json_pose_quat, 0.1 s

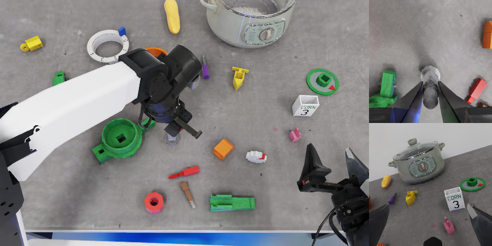R 236 -281 164, 98 9 -15, 4 -94 -34, 88. L 321 27 97, 18 -13 -98, -64 -77 -1, 17. Camera 4 -1 706, 46 0 -89, 3 -100 2
{"right": {"position": [0.236, -0.281, 0.164], "rotation": [0.145, -0.751, 0.098, -0.636], "gripper": 0.088}, "left": {"position": [0.321, 0.027, 0.097], "rotation": [0.034, 0.935, -0.336, 0.106], "gripper": 0.017}}

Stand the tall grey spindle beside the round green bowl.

{"left": {"position": [0.321, 0.024, 0.096], "rotation": [0.048, 0.929, -0.347, 0.120], "gripper": 0.000}}
